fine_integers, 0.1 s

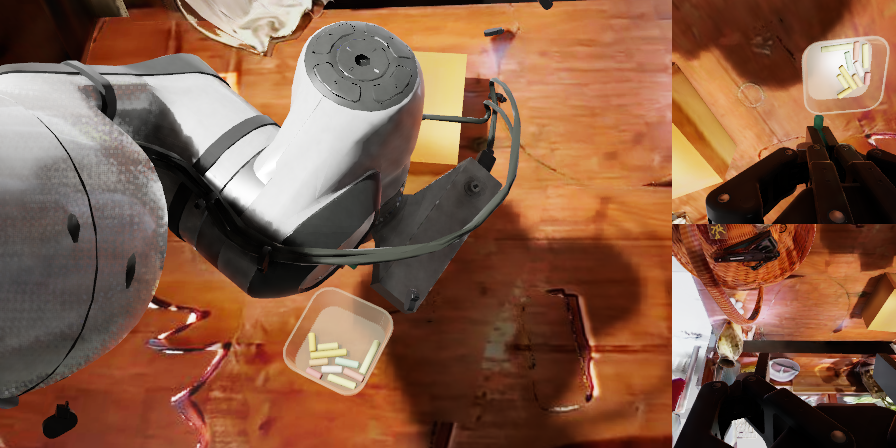R 349 -331 418, 50 2 -87, -2 100 1, 89. L 370 60 144, 13 12 -98, -83 56 -4, 7. Camera 7 -8 857, 48 9 -87, 4 -100 -8
34898,-33125,41823,-179,26206,163,8880,37008,5955,14383,-13987,26176,642,679

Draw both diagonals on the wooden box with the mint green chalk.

34897,-33125,41827,-178,26206,164,8880,34258,6440,10735,-16506,25907,652,0
